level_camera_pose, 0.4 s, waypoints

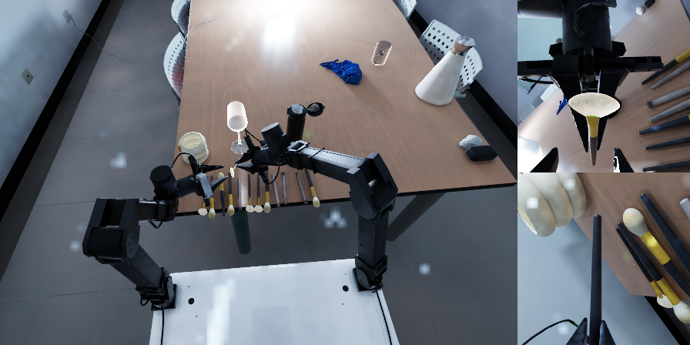R -80 743 553, -80 57 20, 37 72 -58, 7. L -131 718 499, 90 3 43, 26 76 -60, 35. Camera 881, -1 82 57, 100 2 0
R480686388420557520537572442007 L467679375590503543526576440035

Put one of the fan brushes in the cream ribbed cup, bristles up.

R480686388420557520537572442000 L476681379590503543526576440034
